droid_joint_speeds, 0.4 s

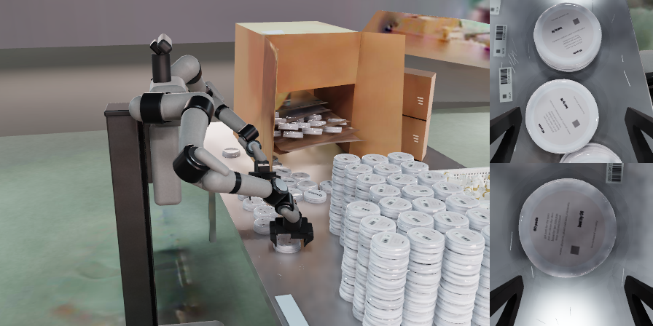R joints -3 73 -24 -119 -1 19 -54, 367 -256 41, 6 37 -93, 99 -14 1, 89. L joints -33 55 -65 -117 7 24 -41, 329 34 81, -6 -56 -83, -99 10 1, 89. Camera -7 -1744 876, 14 93 -34, 99 -15 0

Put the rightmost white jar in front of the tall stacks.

[-0.03, -0.24, -0.09, 0.07, -0.22, 0.07, -0.06, 0.00, 0.00, 0.00, 0.00, 0.00, 0.00, 0.00, 0.00, 0.01]
